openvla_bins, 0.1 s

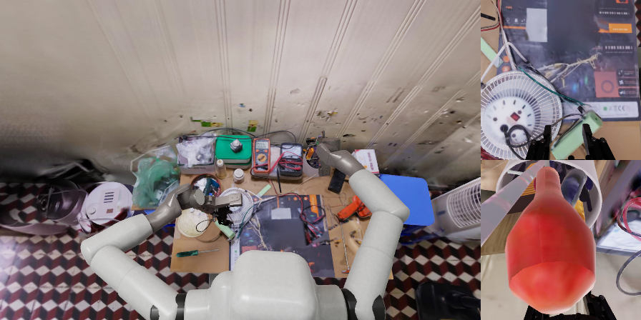R 344 -97 1331, 0 -22 97, -99 10 2, 40. L -46 246 1217, 51 43 74, 3 85 -52, 41. Camera 1361, -1 -43 -90

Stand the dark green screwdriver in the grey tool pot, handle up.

127 127 124 128 128 128 150 123 132 129 128 125 131 150
